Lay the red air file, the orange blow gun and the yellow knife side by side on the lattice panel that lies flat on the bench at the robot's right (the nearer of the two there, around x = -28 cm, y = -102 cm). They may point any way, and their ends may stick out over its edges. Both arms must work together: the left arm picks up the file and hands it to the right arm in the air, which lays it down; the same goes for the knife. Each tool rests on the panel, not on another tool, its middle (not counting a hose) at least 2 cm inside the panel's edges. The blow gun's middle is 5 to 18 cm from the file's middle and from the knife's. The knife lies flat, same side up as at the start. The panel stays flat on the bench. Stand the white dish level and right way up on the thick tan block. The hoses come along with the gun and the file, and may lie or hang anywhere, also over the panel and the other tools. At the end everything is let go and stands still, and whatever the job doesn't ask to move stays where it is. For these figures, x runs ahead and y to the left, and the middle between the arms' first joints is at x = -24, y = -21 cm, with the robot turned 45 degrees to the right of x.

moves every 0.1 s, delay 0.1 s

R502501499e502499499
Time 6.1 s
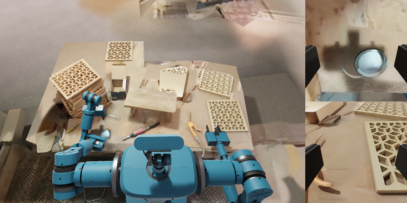C557 R605802386499537593600501500072e610784240 L393799402497600500600503501072e388774347

R505504498e509498498
R512505495498500499500e518495496
R518507491497500497500e526492494
R523507489497500497500e534488492
R529508487496500497500e541483492
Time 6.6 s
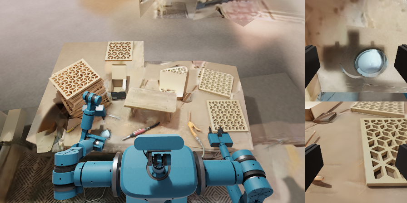C557 R612804382501540592600501499072e621780237 L393799402497600500600503500072e388774347

R533507485495500496500e548478492
R536505485495499496500e553472492
R538502485495498496500e557466494
R539499485495499495500e559460497
R539496487495498495500e560453502
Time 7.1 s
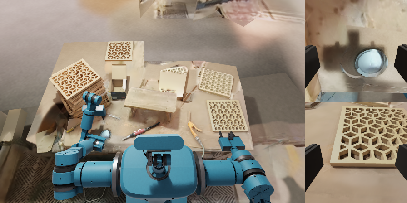C557 R632805374503547588600495499072e648763235 L393799402497600500600503500072e388774347

R538493489494497495500e561447507
R535490492494497495500e559441514
R531488496494496496500e556436521
R527487499493495496500e552433528
R521485502493495496500e546431536
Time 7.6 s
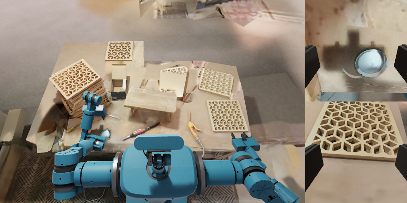C557 R650799371501556583599490505072e677732244 L393799402497600500600503500072e388774347

R514484505494495497500e539430543
R507486508493493497500e532430551
R501488510492493497500e524433557
R495490511492493498500e516436563
R488493512492492499500e508440567
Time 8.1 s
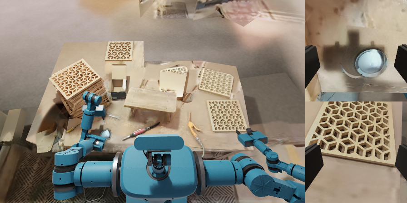C557 R652791375494567574598490517072e692697271 L393799402497600500600503500072e388774347

R483496512492493499500e500447569
R479499511491493499500e493453570
R474503508491492500500e486461567
R473503508492493500500e481466566
R472507505491494500500e477473563
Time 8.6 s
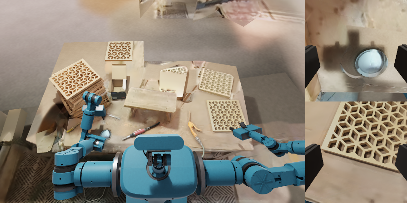C557 R639790380485578561595495530072e689673306 L393799402497600500600503500072e388774347

R471509502491494500500e474479559
R472509500492494500500e473483554
R474509499493495500500e473488547
R477509498494496500500e475492540
R480508497495496500500e477495533
